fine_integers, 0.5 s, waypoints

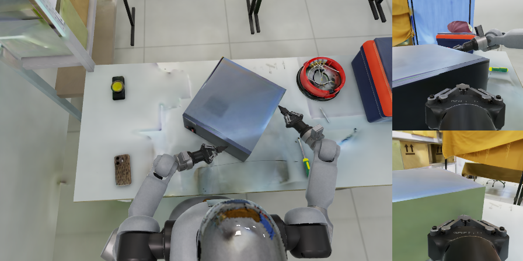R 535 -357 102, 84 45 -29, 47 -88 0, 0. L 342 -81 122, 30 -92 -25, -95 -31 0, 0. Camera 65 59 1228, 31 -1 -95, -5 -100 -1
53539,-35683,10192,-22483,-5602,-16620,0,34232,-8055,12153,16495,-11958,12822,0

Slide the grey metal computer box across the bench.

55469,-37089,4827,-22223,-5740,-16760,0,33191,-9151,4683,16424,-11933,12713,0
